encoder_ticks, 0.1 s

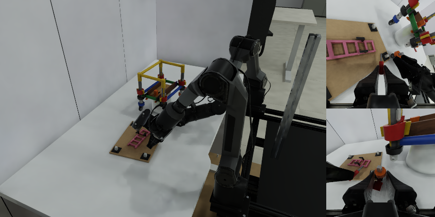R joints 74 124 -57 69 -55 -17, 291 64 36, 88 27 -38, 21 -96 -20, 30. L joints -2 94 -33 -83 41 81, 285 158 40, 31 -67 -68, -31 -75 59, 11. Camera -31 842 643, 34 -77 -55, -91 -41 0
2888,3459,1398,2836,1423,1856,30,2028,3112,1677,1106,2519,2974,11

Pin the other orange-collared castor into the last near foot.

2870,3458,1422,2810,1408,1863,19,2028,3112,1677,1106,2519,2974,0
